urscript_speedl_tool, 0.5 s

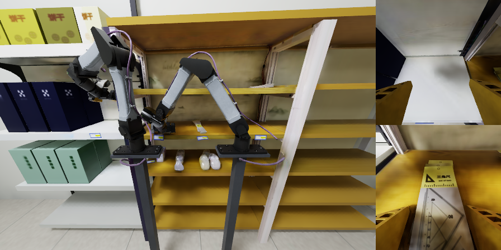R -159 252 687, -6 53 85, 100 0 7, 92. L -505 55 724, 1 56 83, 100 -1 0, 93. Camera 264, -1 31 95, 100 2 0

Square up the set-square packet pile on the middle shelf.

speedl(in_tool([0.009, 0.000, -0.006, 0.00, 0.01, 0.00]), a=5) # right
rq_move(0) # right
speedl(in_tool([0.000, 0.000, 0.000, 0.00, 0.00, 0.00]), a=5) # left
rq_move(0) # left
